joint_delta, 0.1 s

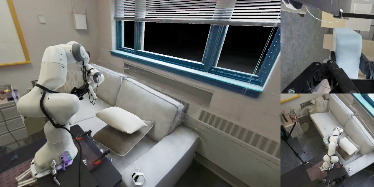R joints 55 41 -15 -98 41 72 -74, 200 406 498, -93 -10 -36, -35 -8 93, 39. Camera -98 -675 1058, 65 62 -44, 71 -70 5

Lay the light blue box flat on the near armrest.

R492473479463516530504461
